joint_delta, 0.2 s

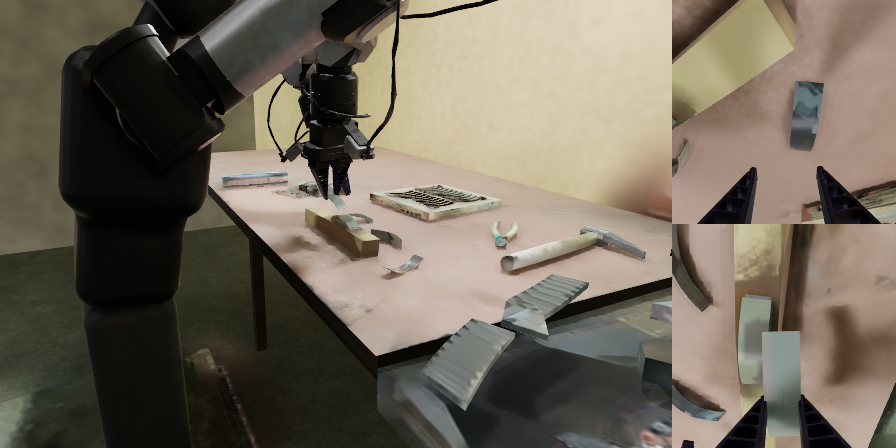R joints 50 -164 -81 -108 -120 64 70, 333 -32 100, 7 8 -99, -100 -6 -8, 22. L joints 61 156 78 -101 115 53 -114, 431 73 75, 16 -25 -96, 56 82 -12, 41. Camera -108 -840 328, 47 83 -30, 87 -49 0

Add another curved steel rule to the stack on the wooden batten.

R499479504529484521511478 L496495489477470480487501
